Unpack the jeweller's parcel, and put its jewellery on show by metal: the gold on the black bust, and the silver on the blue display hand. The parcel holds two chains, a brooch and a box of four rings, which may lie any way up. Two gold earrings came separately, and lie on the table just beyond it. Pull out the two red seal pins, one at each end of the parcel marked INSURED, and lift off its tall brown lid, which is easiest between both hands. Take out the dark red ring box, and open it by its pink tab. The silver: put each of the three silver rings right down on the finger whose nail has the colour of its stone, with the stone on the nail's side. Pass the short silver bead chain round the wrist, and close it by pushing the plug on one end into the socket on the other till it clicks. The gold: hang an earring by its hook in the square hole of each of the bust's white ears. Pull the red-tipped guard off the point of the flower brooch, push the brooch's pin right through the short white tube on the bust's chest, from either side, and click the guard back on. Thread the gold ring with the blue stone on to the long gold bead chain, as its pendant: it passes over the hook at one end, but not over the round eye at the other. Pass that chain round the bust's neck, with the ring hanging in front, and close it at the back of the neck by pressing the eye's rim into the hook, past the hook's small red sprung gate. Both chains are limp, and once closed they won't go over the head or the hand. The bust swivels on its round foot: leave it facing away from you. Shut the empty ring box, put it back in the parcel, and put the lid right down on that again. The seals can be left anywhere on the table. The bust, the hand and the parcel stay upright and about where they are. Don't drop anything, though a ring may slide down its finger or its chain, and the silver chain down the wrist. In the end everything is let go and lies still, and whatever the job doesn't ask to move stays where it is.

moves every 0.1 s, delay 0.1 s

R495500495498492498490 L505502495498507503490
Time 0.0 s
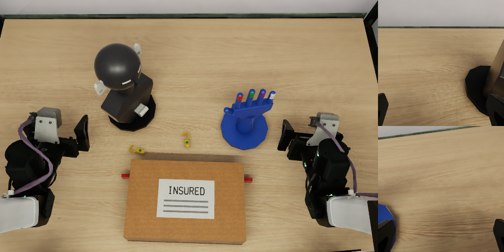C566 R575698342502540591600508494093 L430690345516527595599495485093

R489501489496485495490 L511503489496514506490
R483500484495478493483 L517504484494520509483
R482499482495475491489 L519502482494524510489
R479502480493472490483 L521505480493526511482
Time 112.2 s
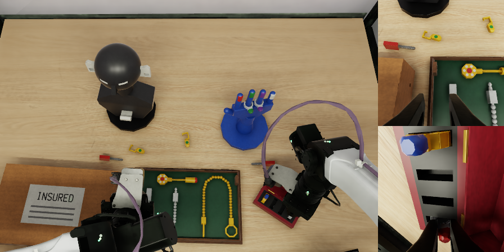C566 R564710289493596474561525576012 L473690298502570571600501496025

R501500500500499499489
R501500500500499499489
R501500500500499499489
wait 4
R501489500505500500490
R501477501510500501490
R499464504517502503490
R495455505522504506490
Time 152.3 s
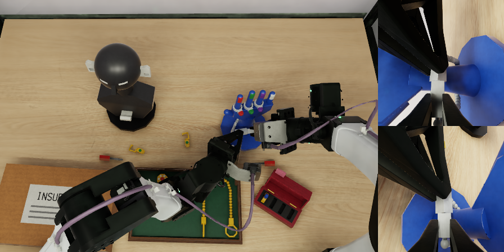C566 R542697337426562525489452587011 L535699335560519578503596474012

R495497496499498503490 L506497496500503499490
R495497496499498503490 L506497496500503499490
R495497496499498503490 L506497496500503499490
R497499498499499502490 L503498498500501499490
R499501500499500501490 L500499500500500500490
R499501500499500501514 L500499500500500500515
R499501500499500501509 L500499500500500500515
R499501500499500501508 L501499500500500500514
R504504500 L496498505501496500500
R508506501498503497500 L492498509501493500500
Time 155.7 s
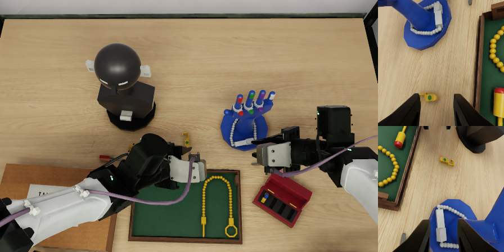C566 R537691320425558530490444582026 L502699319563565542509548413032

R460477511524508504500 L480515475476506499500
R461474521526510504500 L482513474476506498500
R462471528527511505500 L483510474476507497500
R462470531527511506500 L485508476477507497500
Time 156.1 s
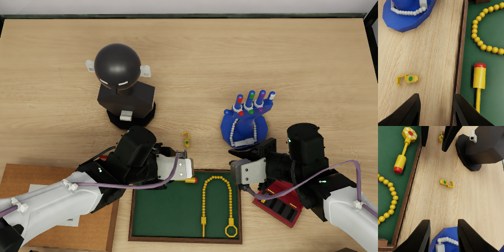C566 R524691319425552540491432572026 L495703316563572529509531405032

R475473528521509506500 L491504480482506496500
R481475527519509505500 L495501481485506496500
R484473526518508505500 L496501481487507496500
R481475524517507505500 L495501483487506496500
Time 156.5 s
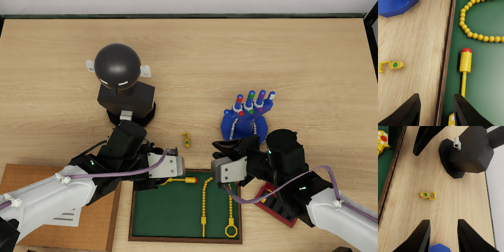C566 R517689324427546551496423563026 L492704313564574519509518402032

R480476520515505505500 L495500485489506496500
R483473520515504506500 L497500485490506497500
R485469520515504506500 L498501485491506497500
R485468520515503506500 L499501486492506497500
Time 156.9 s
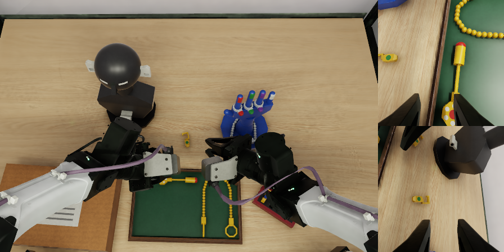C566 R513691326428544554496420560026 L490704312564575514509511401032

R484468518515503506500 L498501487492506497500
R484469517514503506500 L498501487492506497500
R485470516513503506500 L498501488492506497500
R488470515512502506500 L500502488493506497500
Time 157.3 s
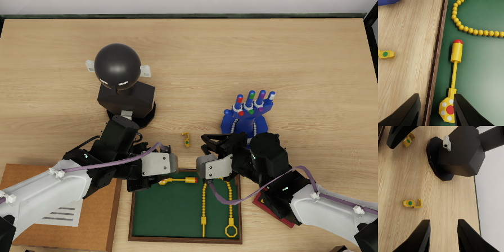C566 R510690327428541557497418557026 L489703312565575512509508401032

R490470514511502506500 L500502487494506497500
R492472512510502505500 L501503487494506497500
R492473511510502505500 L501503488495506497500
R492474511509501505500 L501503488495505497500
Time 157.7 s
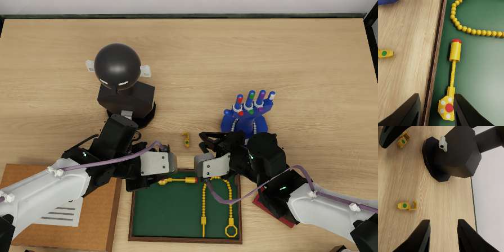C566 R509689328429539558498416555026 L489703312565575511509507401032

R492474510509501505500 L501503489495505497500
R494476509508501505500 L501503490495505498500
R496484506506501503500 L501503491496504498500
R498492502503500502500 L501502494497502499500
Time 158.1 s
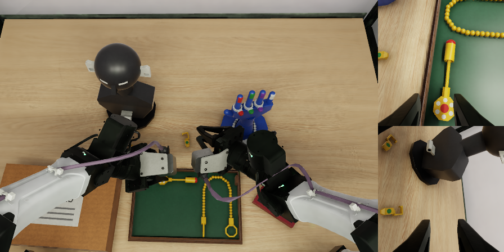C566 R508683331428533561502413549026 L489704310567574506505503400032

R500496501 L501500497
hold
hold
hold
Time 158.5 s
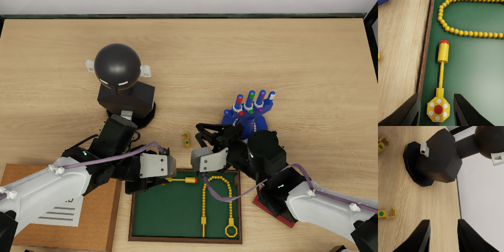C566 R507682331428531562503412548026 L489704309568574504504502400032

L498503500
L497506499500500501500
L496507499
L494509498500501502500
L493512498
L493512497500501503500
L494511496
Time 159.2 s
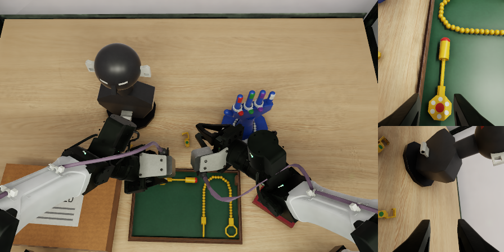C566 R507682331428531562503412548026 L488705309567574504503502400032

L496508496
L496507497
L496507497
L497506497
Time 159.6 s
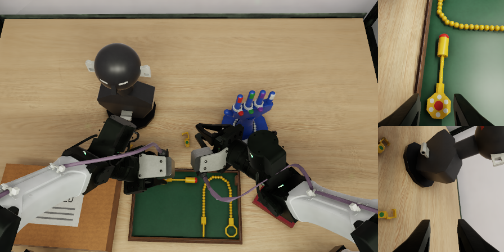C566 R507682331427531561503412548026 L488706309567575503503502400032

L498504499
L499502501
L500501502
L500500502
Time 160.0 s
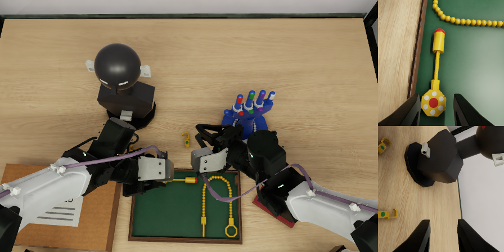C566 R507683331427532561502412548026 L487707308566575502503501400032

L500500502
hold
hold
hold
hold
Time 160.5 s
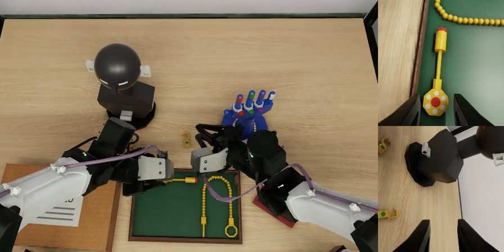C566 R507683331427532561502412548026 L487707308565575503503502400032

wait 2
L501503500499501500500
L501506499
L501508499498502501500
L501508500
L501508500498502500500
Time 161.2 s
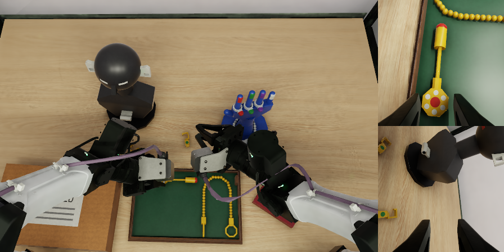C566 R507683331427531561503412548026 L487709308564576502503500400032

L502506501
L502502501
L501502500
L500502498
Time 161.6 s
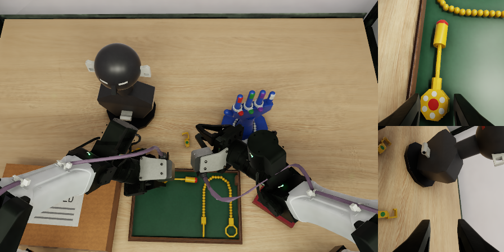C566 R507683331427531561503412548026 L487711309565576502502501400033

L500501498
hold
hold
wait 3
L501498499
